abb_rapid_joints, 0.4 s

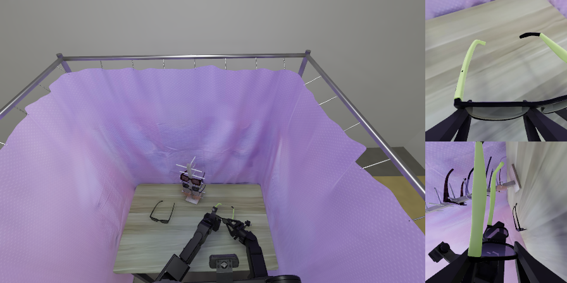R joints 3 1 2 -86 -100 -11 41, 416 -73 126, 70 70 -12, -30 14 -95, 40. L joints 15 -9 -38 89 19 7 -49, 447 3 122, 60 -41 -69, -51 -86 7, 55. Camera -48 44 1371, 68 -2 -73, -3 -100 0
T_ROB_R: MoveAbsJ [2.6,1.2,2.4,-86.4,-99.7,-10.6,40.8], vmax, fine, tool0;
T_ROB_R: g_MoveTo 40.3;
T_ROB_L: MoveAbsJ [14.8,-9.0,-37.9,89.4,19.2,6.7,-48.6], vmax, fine, tool0;
T_ROB_L: g_MoveTo 55.2;

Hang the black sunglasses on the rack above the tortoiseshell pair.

T_ROB_R: MoveAbsJ [3.4,0.3,8.2,-103.5,-95.5,-18.3,38.5], vmax, fine, tool0;
T_ROB_R: g_MoveTo 0.0;
T_ROB_L: MoveAbsJ [10.6,-14.9,-33.3,108.0,18.5,10.2,-52.5], vmax, fine, tool0;
T_ROB_L: g_MoveTo 50.0;
